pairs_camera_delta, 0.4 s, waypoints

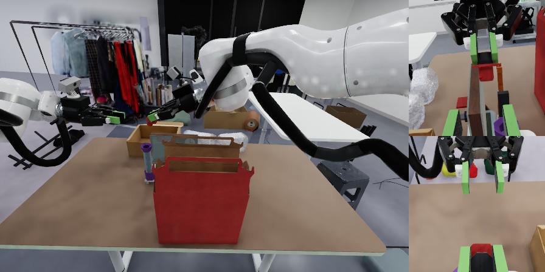R -177 -70 609, -92 35 18, -1 -49 87, 22. L -301 -64 618, 99 12 8, 1 49 -87, 41. Camera 532, 6 -87 -49

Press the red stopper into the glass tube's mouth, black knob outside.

R: position x=-1 y=+29 z=-2 rotation rx=+0.1 ry=+10.1 rz=-18.0 grip=-22 | L: position x=-30 y=+16 z=-7 rotation rx=-0.6 ry=-7.1 rz=+12.7 grip=-1
